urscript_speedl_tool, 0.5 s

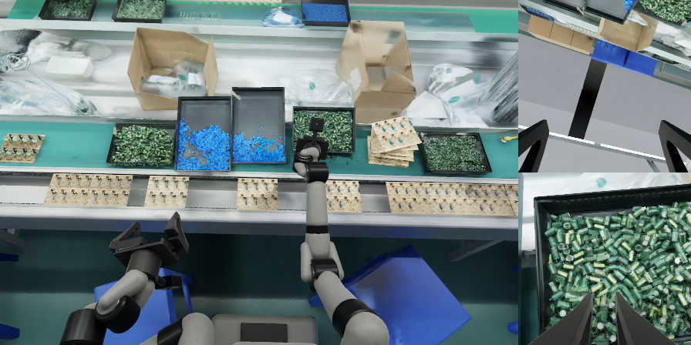R 197 989 658, 12 52 85, 99 0 -14, 18. L -203 683 240, -1 37 93, -95 30 -13, 90. Camera 1064, 1 88 47, 100 -2 0

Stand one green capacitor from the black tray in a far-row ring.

speedl(in_tool([-0.018, -0.004, 0.019, -0.04, 0.02, 0.03]), a=5) # right
rq_move(200) # right
speedl(in_tool([0.000, 0.000, 0.000, 0.00, 0.00, 0.00]), a=5) # left
rq_move(2) # left
